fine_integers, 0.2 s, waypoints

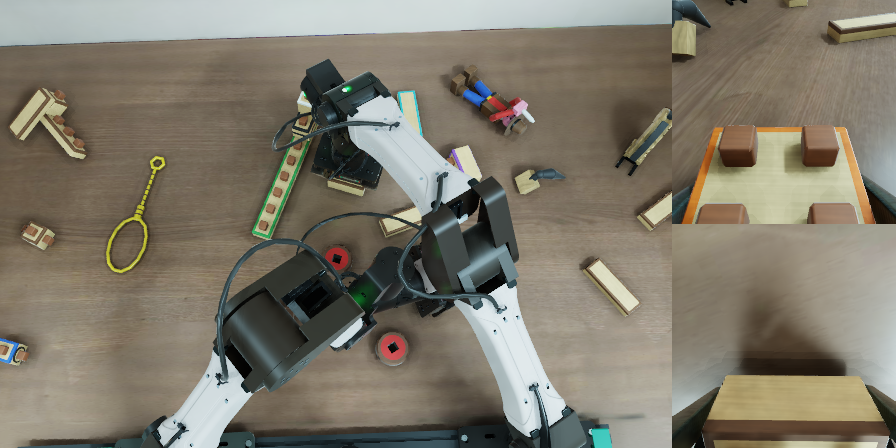R 437 -5 28, 3 0 -100, -33 -94 -1, 63. L 273 -185 16, 29 -90 -31, -95 -31 0, 63. Camera 29 31 896, 35 -1 -94, -3 -100 0
43731,-549,2799,-30900,5219,-418,6311,27297,-18457,1626,16995,-12368,12313,6320

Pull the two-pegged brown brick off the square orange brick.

43921,-846,2422,-30972,5060,-324,2250,27093,-18483,554,17126,-12529,12021,2305
